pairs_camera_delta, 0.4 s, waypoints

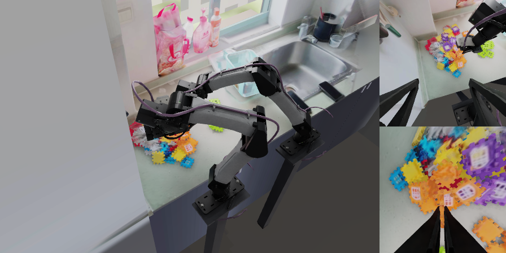R -14 9 1353, -30 80 51, -48 -59 65, 5. L -88 2 1041, -19 8 98, 95 -23 21, 90. Camera 1093, 1 -65 -76

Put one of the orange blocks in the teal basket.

R: position x=-2 y=-7 z=-7 rotation rx=-0.2 ry=+0.2 rz=+0.2 grip=-5 | L: position x=+0 y=+0 z=+0 rotation rx=+0.1 ry=-0.2 rz=+0.0
